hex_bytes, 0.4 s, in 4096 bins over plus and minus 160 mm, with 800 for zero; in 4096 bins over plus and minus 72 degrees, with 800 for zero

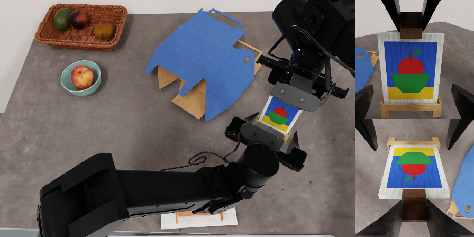R 220 505 348, 11 98 16, -82 0 57, 24. L 191 568 299, 55 24 80, 83 0 -56, 87. Camera 710, -5 87 50, 100 5 0

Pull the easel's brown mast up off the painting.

800800800800800800DBA8027F38C87FE805812000
